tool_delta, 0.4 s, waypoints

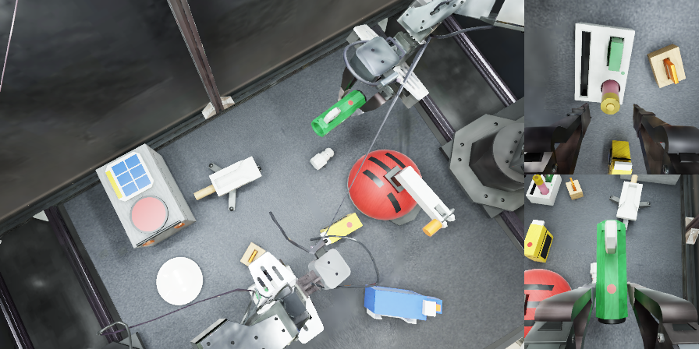R 152 567 223, -48 79 -37, -61 -1 79, 31. L 41 666 -95, 9 99 7, -59 0 81, 42. Camera 753, 0 99 17, 100 0 0

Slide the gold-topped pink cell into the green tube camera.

R500500500500500500469 L501499520500500499501
